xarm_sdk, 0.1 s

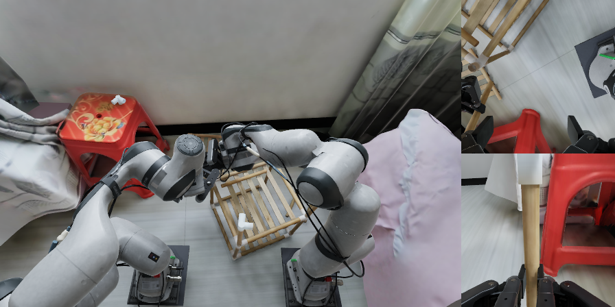R 378 199 360, -2 90 -44, 100 0 -5, 17. L 215 189 499, 10 17 -98, -90 43 -1, 89. Camera -170 26 1345, 54 0 -84, 2 -100 2
right.set_servo_cartesian([378.3, 199.2, 360.0, -173.1, -63.6, 83.7])
right.set_gripper_position(157)
left.set_servo_cartesian([215.2, 189.0, 498.9, -179.2, 11.5, -115.5])
left.set_gripper_position(849)

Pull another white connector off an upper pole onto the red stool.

right.set_servo_cartesian([378.1, 202.6, 357.8, -173.4, -63.5, 83.8])
right.set_gripper_position(0)
left.set_servo_cartesian([230.7, 195.9, 511.5, -179.8, 10.7, -111.4])
left.set_gripper_position(848)
